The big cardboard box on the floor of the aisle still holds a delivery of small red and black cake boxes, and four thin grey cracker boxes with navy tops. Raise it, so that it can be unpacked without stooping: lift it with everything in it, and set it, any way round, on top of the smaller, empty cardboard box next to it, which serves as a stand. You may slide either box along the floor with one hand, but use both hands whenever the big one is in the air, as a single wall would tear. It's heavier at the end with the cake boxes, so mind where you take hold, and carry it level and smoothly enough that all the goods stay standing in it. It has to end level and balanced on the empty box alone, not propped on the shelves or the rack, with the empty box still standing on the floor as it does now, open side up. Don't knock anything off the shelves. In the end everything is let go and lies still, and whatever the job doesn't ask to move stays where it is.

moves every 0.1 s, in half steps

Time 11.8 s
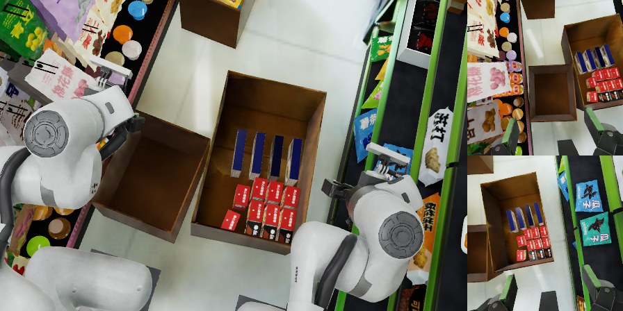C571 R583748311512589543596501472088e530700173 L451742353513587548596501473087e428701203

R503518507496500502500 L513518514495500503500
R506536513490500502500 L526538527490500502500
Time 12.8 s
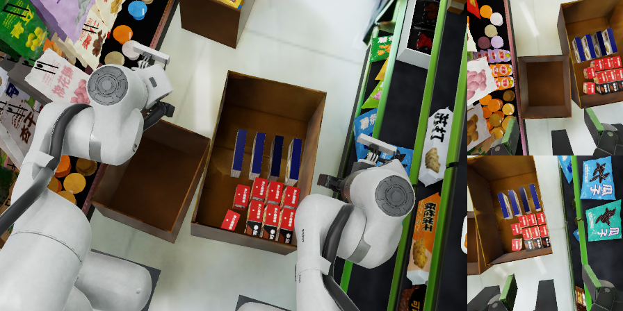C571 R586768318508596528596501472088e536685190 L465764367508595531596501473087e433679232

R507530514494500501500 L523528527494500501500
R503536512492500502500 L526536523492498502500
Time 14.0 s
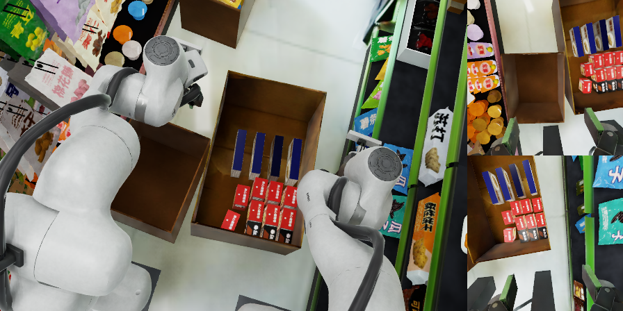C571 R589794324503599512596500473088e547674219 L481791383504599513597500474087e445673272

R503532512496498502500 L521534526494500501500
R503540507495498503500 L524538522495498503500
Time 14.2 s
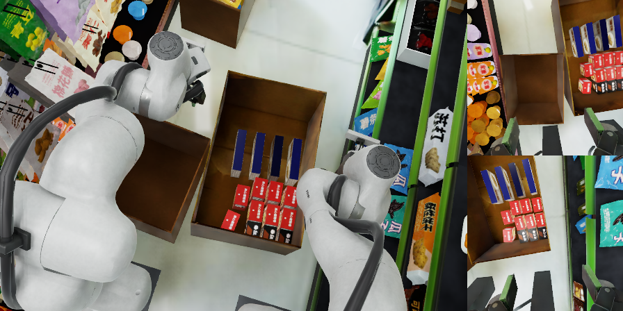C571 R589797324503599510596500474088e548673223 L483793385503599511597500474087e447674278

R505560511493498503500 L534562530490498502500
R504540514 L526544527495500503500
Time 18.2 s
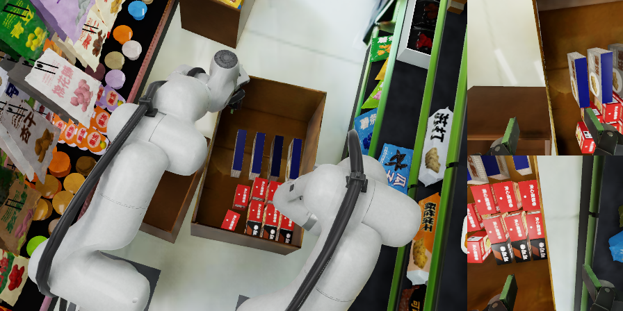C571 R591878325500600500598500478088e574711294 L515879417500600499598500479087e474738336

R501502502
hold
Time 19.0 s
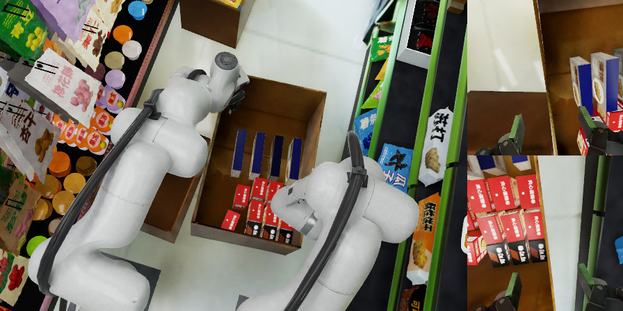C571 R591887322500600500598500479073e577718297 L516887420500600500598500479071e475749337

R500552496502500499467 L506550517500500500468
R500540496502500499476 L503538512500500500478
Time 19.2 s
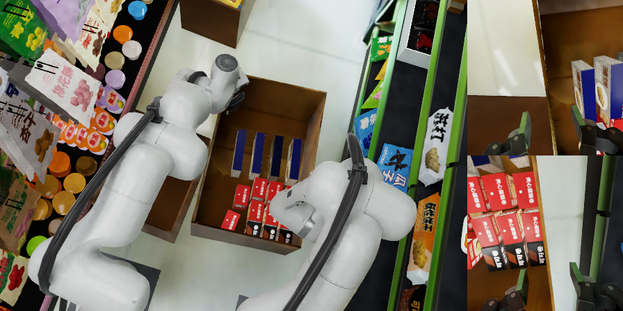C571 R591892322500600500598500479055e579723299 L516892422499600500598500480053e475755337

R499524503500500500469 L503522505499500498470
R501516502500500500478 L502514504499500498479
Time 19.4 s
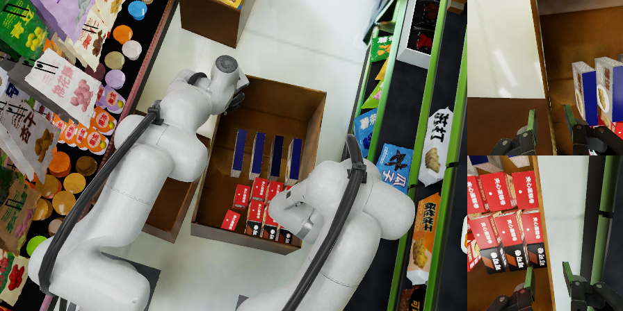C571 R591894322500600500598500479037e579725300 L516894422500600500598500480036e475758337

R501508502500500500460 L501506502500500500460
R499504498500500500468 L502502499500500500469
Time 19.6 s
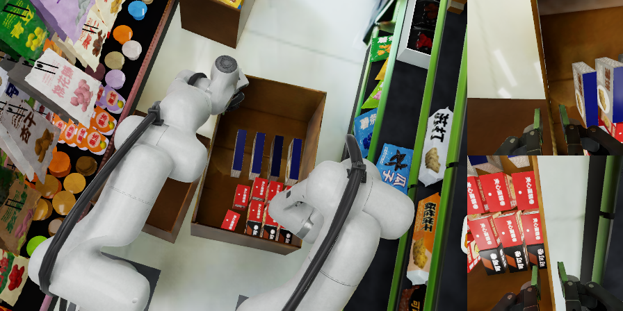C571 R591895322500600500598500479026e579726300 L516895422500600500598500480024e475758337

R500500500500500500472 L502500499500500500473
R500500500500500500477 L500500500500500500478
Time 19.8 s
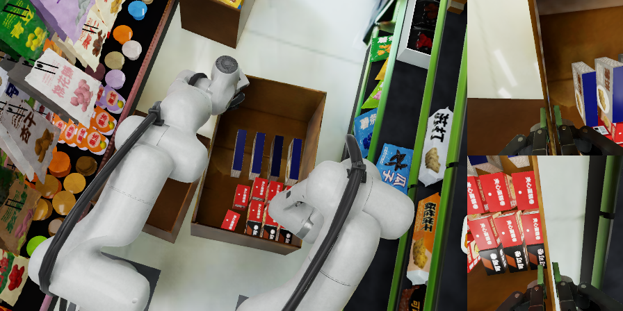C571 R591895322500600500598500479010e579726300 L516895422499600500598500479009e475758337

R500500500500500500486 L498500501500500500488
R500500500500500500495 L500500500499500498495
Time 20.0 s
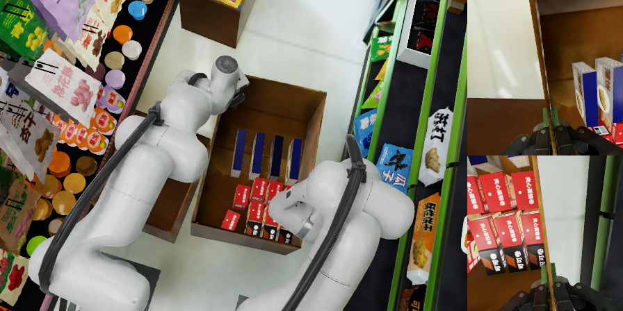C571 R591895322500600500598500479005e579726300 L516895422500600500598500479005e475758337

R500500500500500500495 L500500500499500498495
R500500500500500500495 L500500500499500498495
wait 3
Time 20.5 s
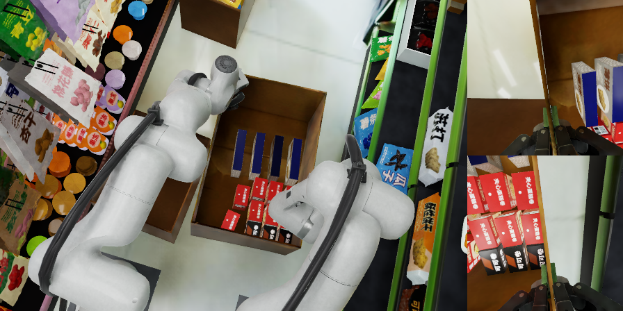C571 R591895322500600500598500479005e580726300 L516895422500600499598500479005e475758337

hold
R502492499 L502492499
R504484498 L504484500
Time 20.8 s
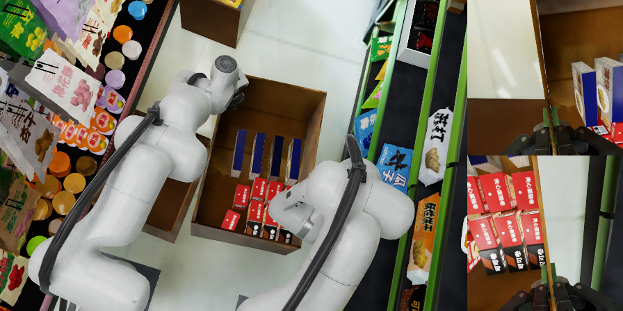C571 R591894322500600500598500479005e580726300 L516895422500600499598500479005e475758337

R512468497 L512468497
R520454495 L518454496
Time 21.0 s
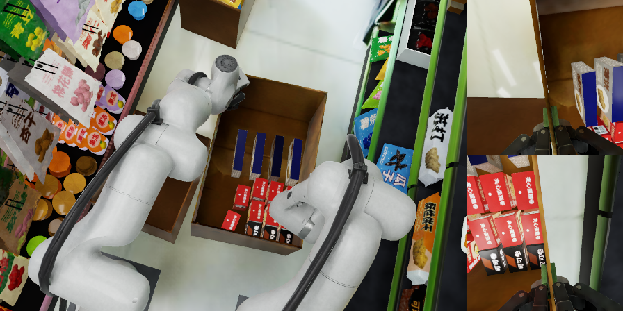C571 R592892321500600500598500479005e580724299 L517892422500600499598499479005e475756337

R522452496 L521450497
R518460496 L518458496
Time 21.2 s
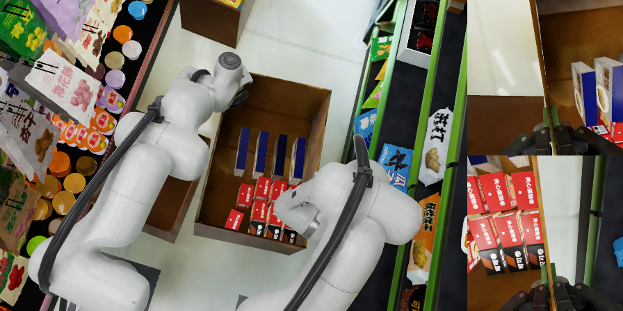C571 R594888321500600500598500479005e580720297 L519888421500600499598499479005e476752337

R507478497 L508478498
R504488500 L503488501
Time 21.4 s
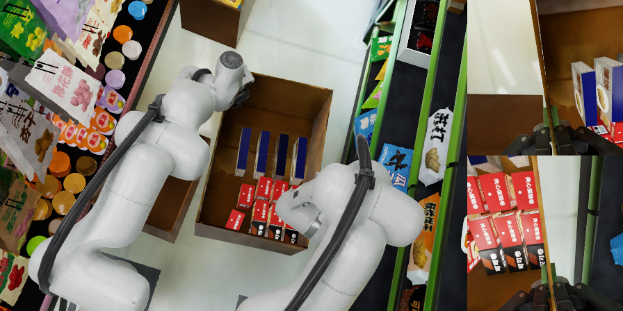C571 R594887320500600500598500479005e580718296 L520887421500600499598499479005e476751337

R503492501 L501492502
R503492501 L501492502
R504492503 L502492504
R504492503 L502492504
R504492503 L502492504
R504492503 L502492504
R504472503 L502472504
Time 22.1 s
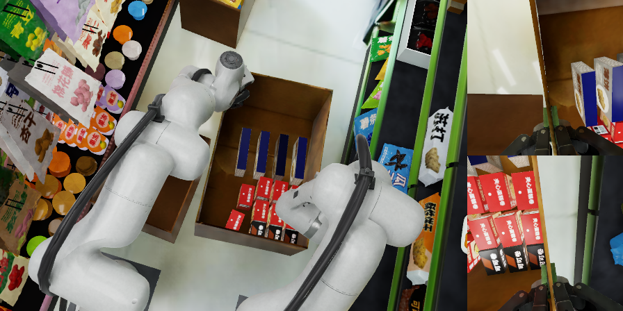C571 R594886321500600500598500479005e580717296 L520886421500600499598499479005e476750336

R503454501 L504454503
R501422497 L505422502501502502495
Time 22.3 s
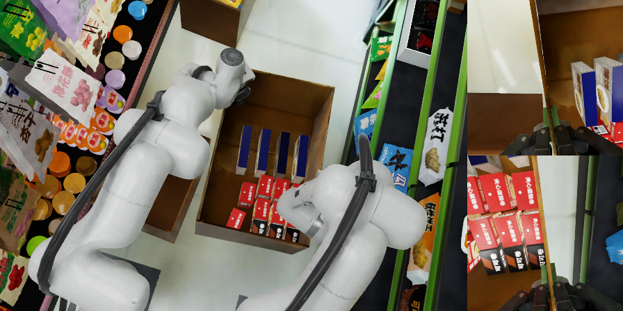C571 R595881321500600501598500479005e579713293 L521881421501600499598499479005e476746336

R498406492500502500495 L507408501
R498392490500504500495 L512394503501504502495
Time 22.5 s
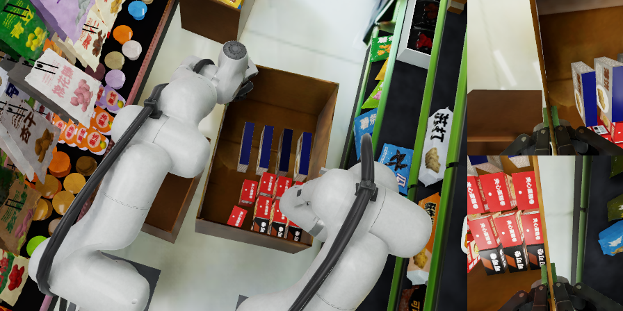C571 R595871320500600501598500478005e576704288 L522871422500600500598500478005e476738335

R498388490500504500495 L515392504501506502495
R499390489498506501495 L517394503
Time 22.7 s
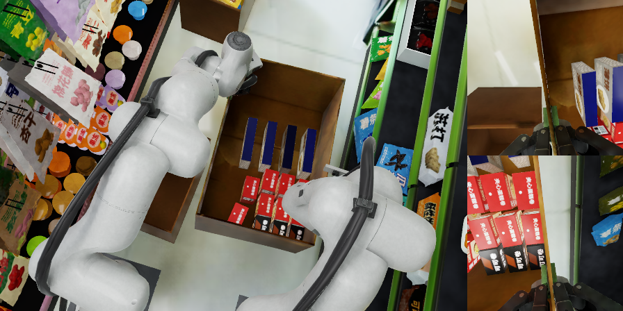C571 R595860320500600501597500476005e571694280 L524860422500600500597500476005e476731333

R500390491 L517394503500506500495
R498392492500506500495 L515394504
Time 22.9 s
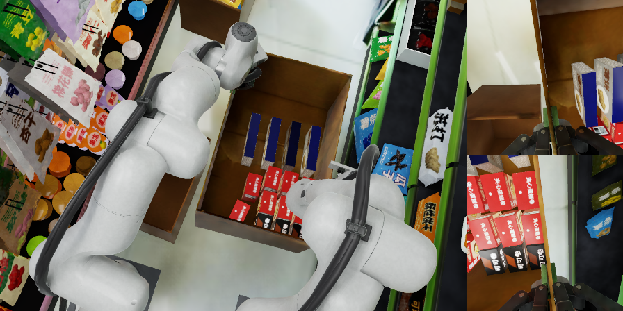C571 R595849319500600500597500475005e566686271 L525849423500600500597500475005e475725331

R499390494 L513392505500504500495
R497390495 L508392503
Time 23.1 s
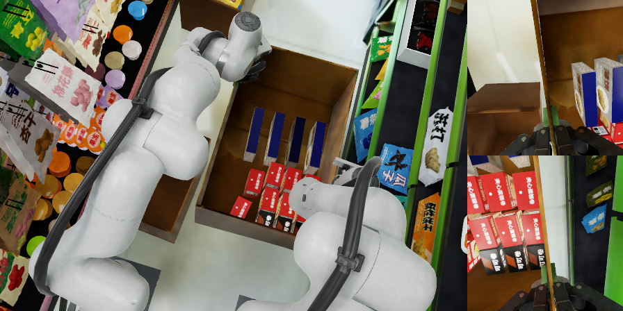C571 R594838318500600501596500473005e561680261 L527838423500600500596500473005e474720329

R496388497498502501495 L503392501498502501495
R464406499498506501495 L478408510500506500495
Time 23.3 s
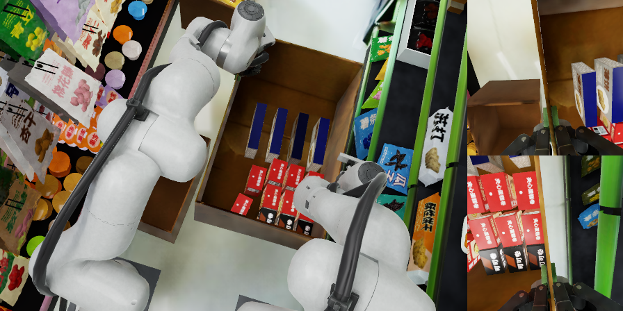C571 R593827318500600501596500472005e557676250 L527827423500600499596500472005e473715327

R433422503500508500495 L456424519500508500495
R417456506500508500495 L444456522500508500495
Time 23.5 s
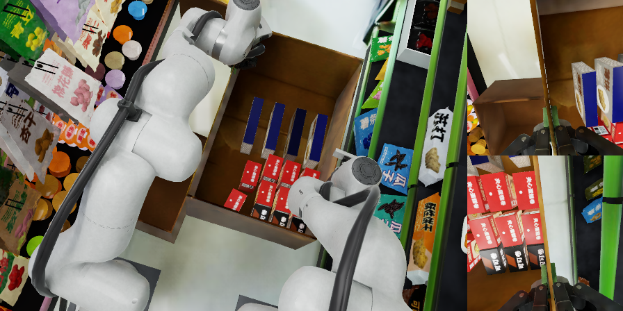C571 R585820318500600501595500469005e553674241 L521820425500600499595500469005e470711326

R427474504500506500495 L452474520500506500495
R440482504499508498495 L463484520500508500495
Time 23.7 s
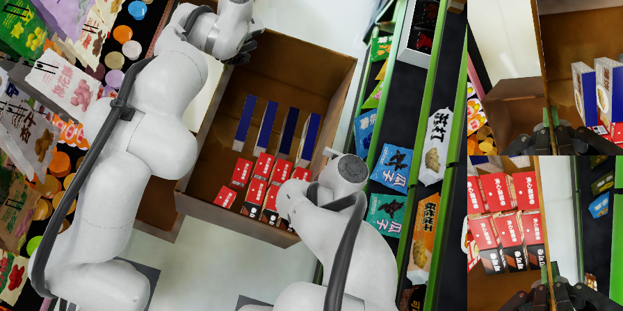C571 R578819318500600501594500467005e550673237 L517819427500600499594500467005e468710326

R435486506500508500495 L461488521502508499495
R428488507500508500495 L453488522502508499495
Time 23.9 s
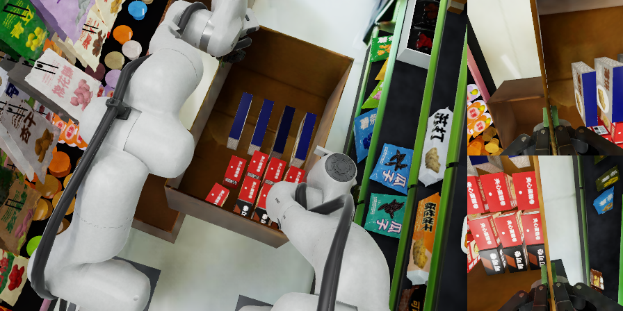C571 R570817319500600500594500465005e549673235 L513818429500600499593500464005e467710326

R430494506500506500495 L452492520500506500495
R430496506500508500495 L457496522502506499495
